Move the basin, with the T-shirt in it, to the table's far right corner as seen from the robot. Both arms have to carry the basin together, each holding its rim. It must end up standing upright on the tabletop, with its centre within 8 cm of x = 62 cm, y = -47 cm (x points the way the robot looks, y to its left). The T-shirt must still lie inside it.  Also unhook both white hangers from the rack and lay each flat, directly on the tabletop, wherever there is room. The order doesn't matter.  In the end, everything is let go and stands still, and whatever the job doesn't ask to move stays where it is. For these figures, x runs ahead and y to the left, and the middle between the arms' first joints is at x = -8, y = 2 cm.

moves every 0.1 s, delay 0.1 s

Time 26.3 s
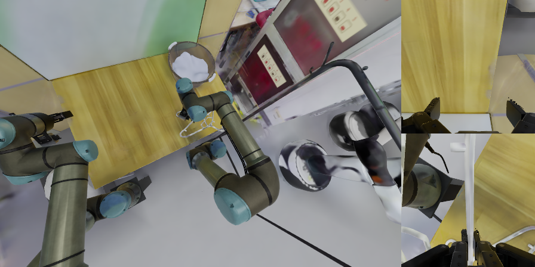C571 R530706320531594486417534544010 L374679301478587544411501454087

R423529511512490499491
R424528510513490500491
R424528510514491502491
R423528510515491503491
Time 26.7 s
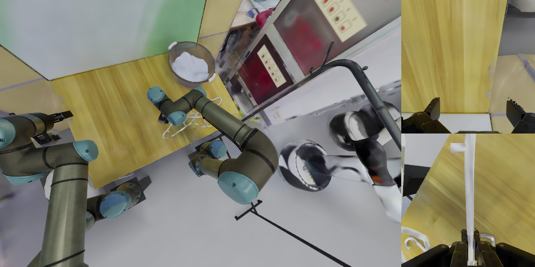C571 R498718324531595508411526538009 L374679301478587544411501454087

R423529511516492504491
R423529511517493504491
R424529511518494506491
R424529511518495507491
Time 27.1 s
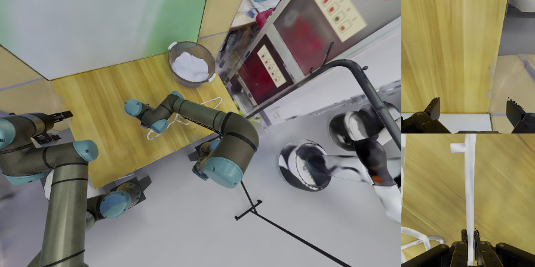C571 R474727328525593528407514535009 L374679301478587544411501454087

R440535509515497507491
R455541506511498505491
R478538502506499502491
R490532500
